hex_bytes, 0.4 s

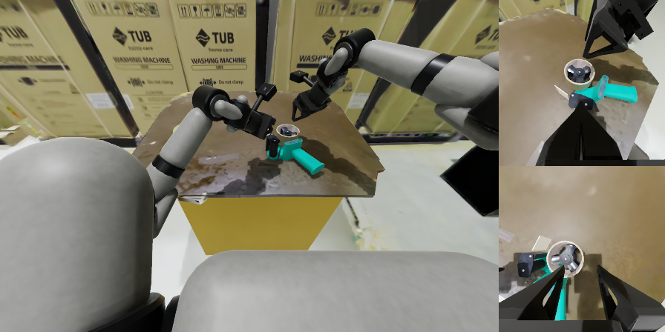R 180 317 559, -27 89 36, 80 0 60, 54. L 68 322 477, 62 61 49, 68 -11 -72, 0. Base. Camera 438, 0 71 70, 100 -1 0

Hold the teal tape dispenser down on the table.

87A82B92083091978AC397D07F59057E285280EFFF800800800
